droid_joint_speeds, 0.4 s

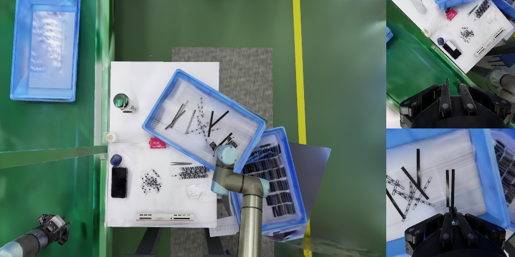R joints 78 -63 94 -120 -89 -144, 635 -203 87, -2 2 -100, -73 -68 0, 6. L joints 104 -101 98 -88 -90 240, 369 440 349, 0 1 -100, -72 -70 0, 23. Camera 707 -73 1323, 4 0 -100, 0 -100 0

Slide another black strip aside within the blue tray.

[-0.05, 0.11, 0.13, -0.22, 0.00, -0.09, 1.00, 0.00, 0.00, 0.00, 0.00, 0.00, 0.00, 0.74]
